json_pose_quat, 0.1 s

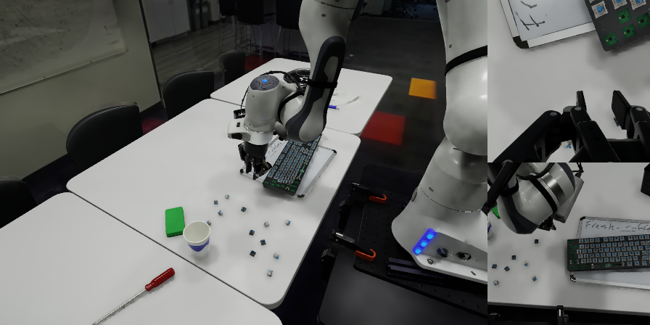R 497 -63 101, 15 -10 -98, -92 35 -18, 34. Camera 154 567 689, 41 -68 -60, -87 -50 -2
{"arm": {"position": [0.497, -0.063, 0.101], "rotation": [0.033, -0.565, 0.820, -0.086], "gripper": 0.034}}

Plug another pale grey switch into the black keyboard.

{"arm": {"position": [0.532, -0.039, 0.083], "rotation": [0.097, -0.532, 0.841, 0.003]}}
